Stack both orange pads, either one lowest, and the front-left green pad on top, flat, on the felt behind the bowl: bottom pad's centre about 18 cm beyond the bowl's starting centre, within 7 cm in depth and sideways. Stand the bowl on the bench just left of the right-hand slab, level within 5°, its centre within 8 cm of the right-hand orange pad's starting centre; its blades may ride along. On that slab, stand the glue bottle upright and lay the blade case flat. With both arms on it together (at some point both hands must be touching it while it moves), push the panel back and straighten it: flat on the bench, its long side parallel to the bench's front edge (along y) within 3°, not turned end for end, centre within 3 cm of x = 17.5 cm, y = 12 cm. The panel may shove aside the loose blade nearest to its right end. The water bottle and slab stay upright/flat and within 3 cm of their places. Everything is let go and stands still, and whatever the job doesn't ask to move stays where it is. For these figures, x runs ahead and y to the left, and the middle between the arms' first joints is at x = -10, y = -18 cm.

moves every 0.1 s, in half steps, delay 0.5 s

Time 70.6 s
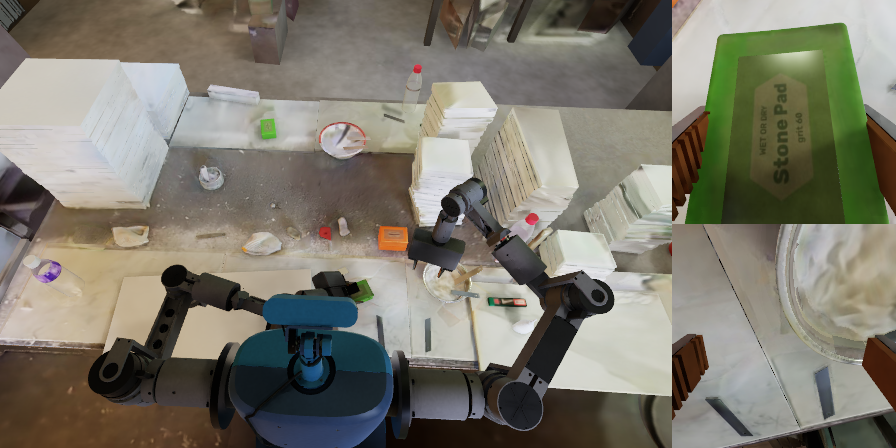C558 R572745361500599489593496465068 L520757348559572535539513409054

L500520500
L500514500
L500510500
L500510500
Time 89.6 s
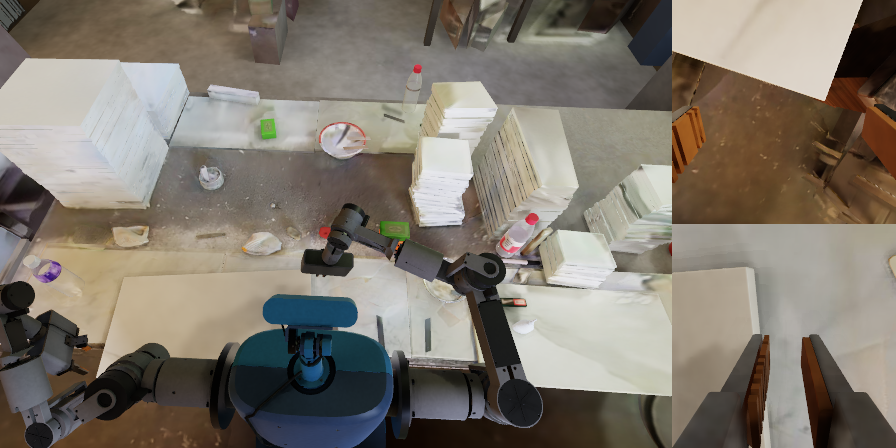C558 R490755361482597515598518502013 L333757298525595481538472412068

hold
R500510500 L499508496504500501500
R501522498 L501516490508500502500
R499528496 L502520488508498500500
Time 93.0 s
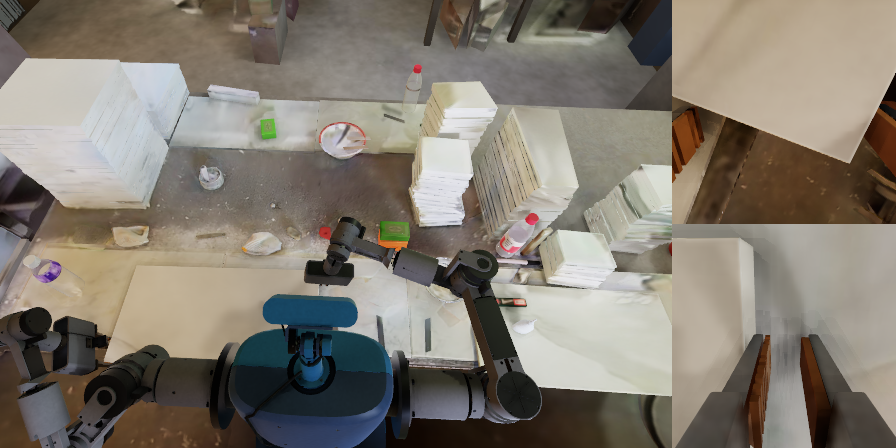C558 R494768360485598514599515499012 L339769306522597508537499407069

R501498517 L502500515
R500500519 L503500516
R500500519499502502500 L503500516499500502500
R498500512 L502500513
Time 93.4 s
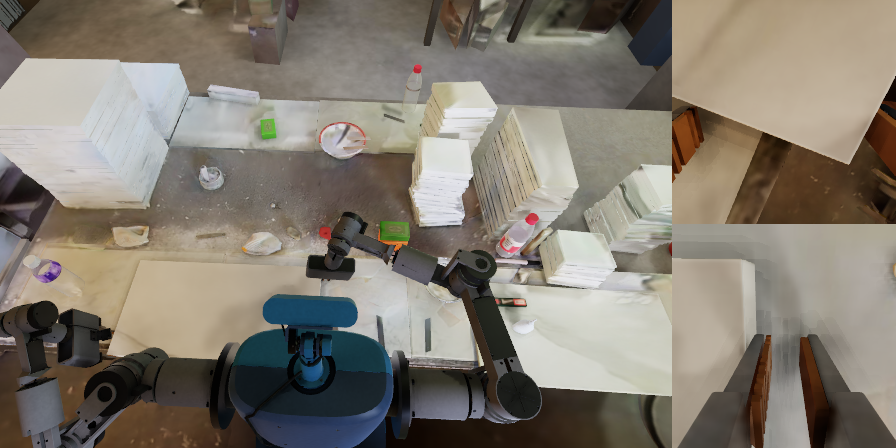C558 R495768365487598515599514498012 L340769311521597508536500407069

R499500510 L503500511
R500500513 L503498511
R500500513 L501498511
R498500512 L501500509499500502500
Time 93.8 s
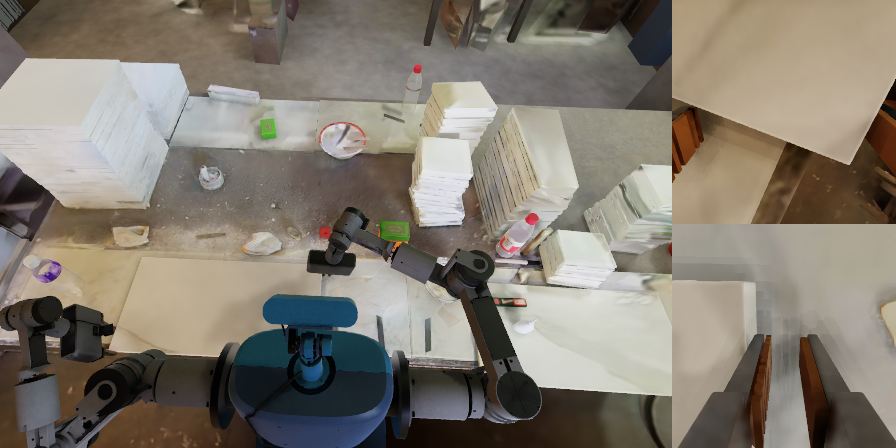C558 R495768369487598515599514497012 L340769314520598507536499407069

R498500508 L502500507
R498500508 L501500509
R498498508 L501500509
R498498508 L501500509
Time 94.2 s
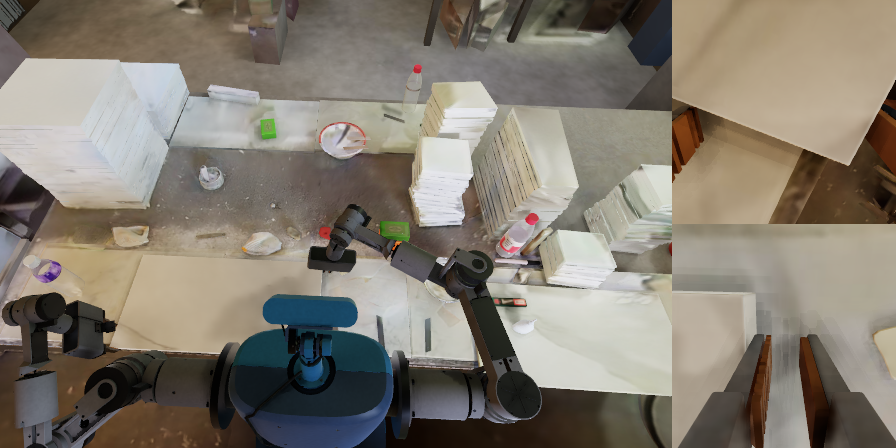C558 R496768372487598515599514497012 L340769316519598507536499407069

R498500508 L502500507499502502500
R498500506500502500500 L502500507
R499500504 L503500505
R499500504 L503498505
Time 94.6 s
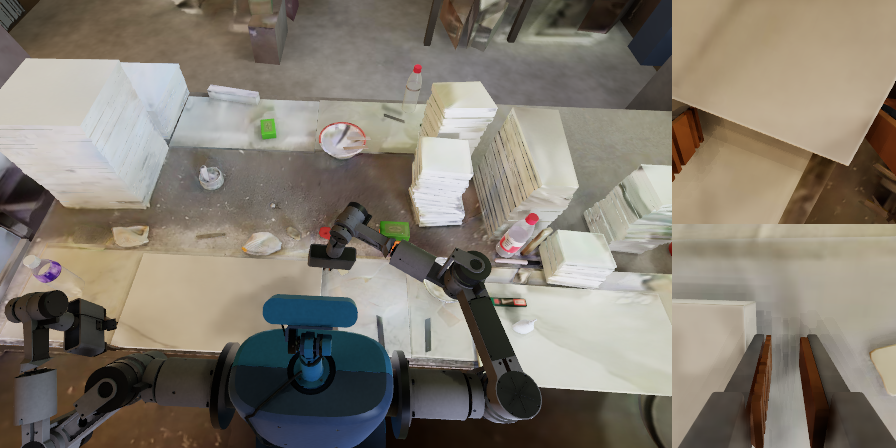C558 R496768374487598515599514497012 L340769317518598506536499407069

R498500506 L503498505501500503500
R498500506 L501500504
L501500504
R502496501 L498496499
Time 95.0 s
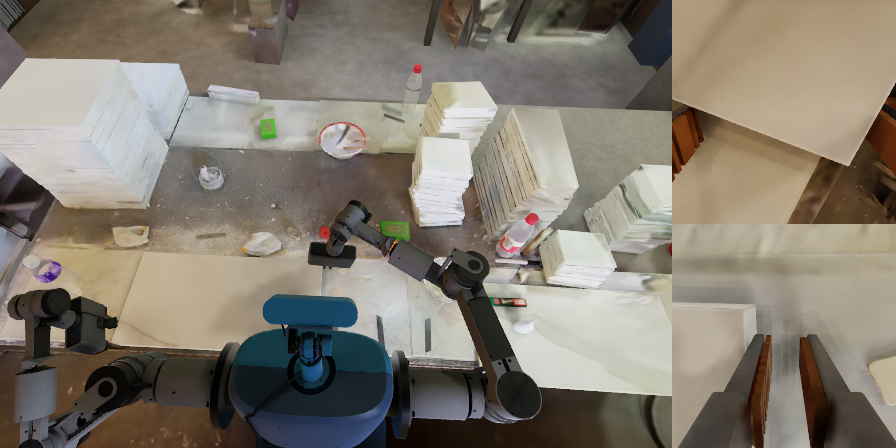C558 R496768375487598515599514496012 L340769318517598505536499407070

R508492500 L494492494
R506494500 L495494496
hold
hold
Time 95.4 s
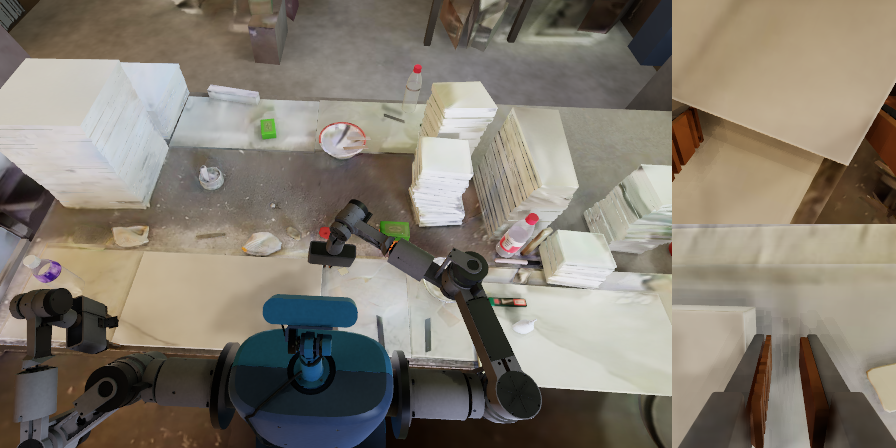C558 R496768376487598515599514496012 L340769319516599506536499407070

hold
R504492501 L493494496500504500500
R508486500 L486486491500506500500
R510482501 L482484492500506500500
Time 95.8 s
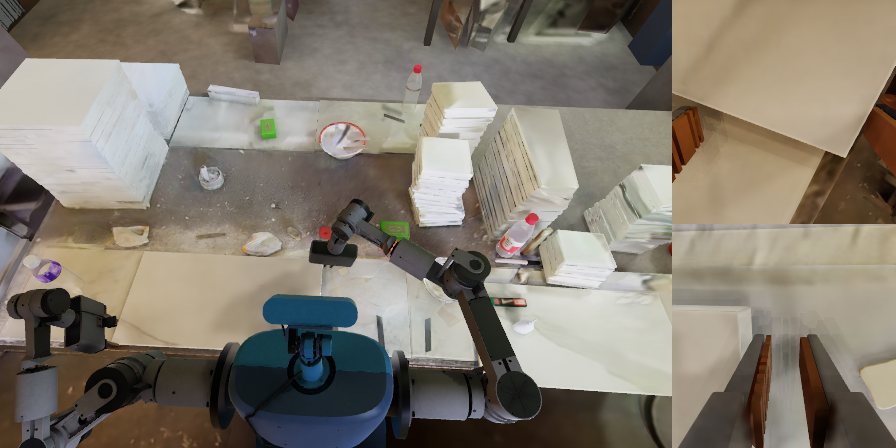C558 R497768376486598515599514496012 L340768319516598506535500406069

R511482499 L482484492500508500500
R506480500500500500540 L489480494501504498500
R502476501500500500540 L497476497502500494500
R502472501500500500531 L499474497502500494500
R502472501500500500516 L498474499502500494500
